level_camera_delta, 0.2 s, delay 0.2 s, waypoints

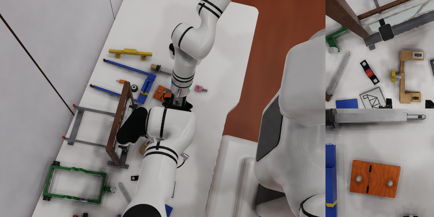R 40 930 348, -7 98 -20, 96 0 -29, 6. L 9 877 192, 0 100 1, 56 -1 83, 58. Camera 949, 0 93 37, 100 0 0

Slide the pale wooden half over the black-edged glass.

R499500500500500500494 L499501496499500500501
